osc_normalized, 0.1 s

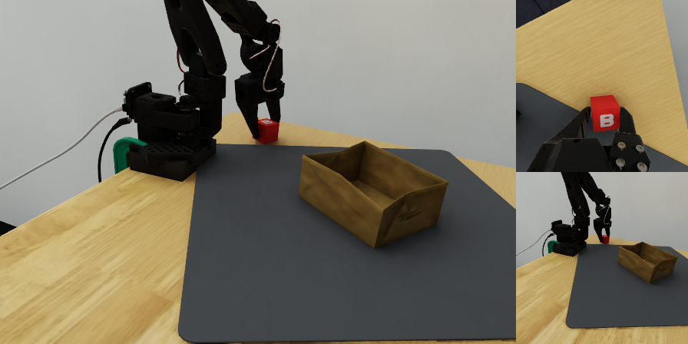R 64 135 21, 6 12 -99, 48 86 14, 31. Camera 279 -501 263, -30 85 -43, 93 35 6

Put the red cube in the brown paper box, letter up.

[-0.004, -0.012, 0.073, 0.004, -0.002, 0.000, 1.00]
